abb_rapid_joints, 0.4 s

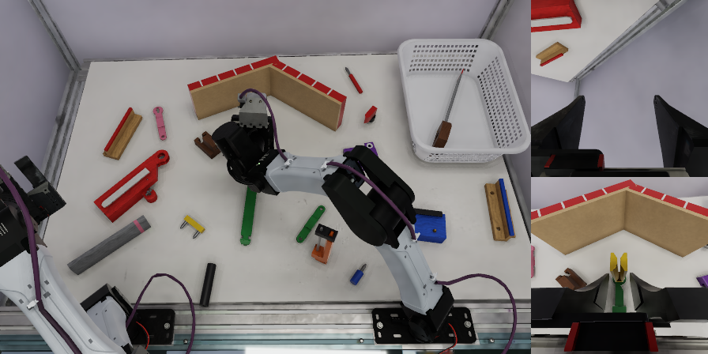R joints 51 125 83 8 51 27, 435 34 72, 93 -9 -34, -9 -100 1, 42. L joints 41 43 64 -62 0 1, 147 434 250, 58 49 -65, -65 76 0, 89. Camera -177 -14 929, 50 3 -87, 0 -100 -3
T_ROB_R: MoveAbsJ [50.5,125.3,83.4,7.9,51.3,27.1], vmax, fine, tool0;
T_ROB_R: g_MoveTo 41.8;
T_ROB_L: MoveAbsJ [40.7,43.0,64.3,-61.6,0.1,0.8], vmax, fine, tool0;
T_ROB_L: g_MoveTo 88.8;

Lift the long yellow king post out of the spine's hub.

T_ROB_R: MoveAbsJ [50.5,125.3,83.4,8.1,51.3,27.1], vmax, fine, tool0;
T_ROB_R: g_MoveTo 0.0;
